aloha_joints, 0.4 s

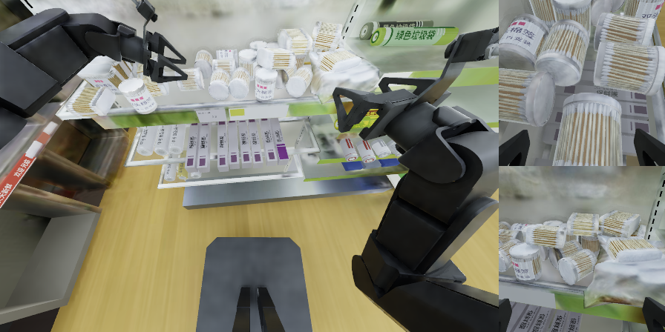R joints -8 12 -3 -143 -25 1 63, 479 -184 129, 95 29 -7, 29 -96 1, 99. L joints 74 -42 -67 51 71 -70 -30, 683 221 63, 23 -82 -52, -97 -25 -4, 79. Torso joints 37. Base. Camera 218 24 295, 50 0 -87, 0 -100 0
[1.292, -0.736, -1.175, 0.887, 1.239, -1.216, -0.517, 0.79, -0.132, 0.217, -0.057, -2.490, -0.430, 0.018, 1.102, 0.99, 0.037, 0.000, 0.000, 0.000]

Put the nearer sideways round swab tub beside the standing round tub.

[1.300, -0.737, -1.199, 0.887, 1.236, -1.212, -0.503, 0.80, -0.132, 0.217, -0.057, -2.490, -0.430, 0.018, 1.102, 0.99, 0.037, 0.000, 0.000, 0.000]
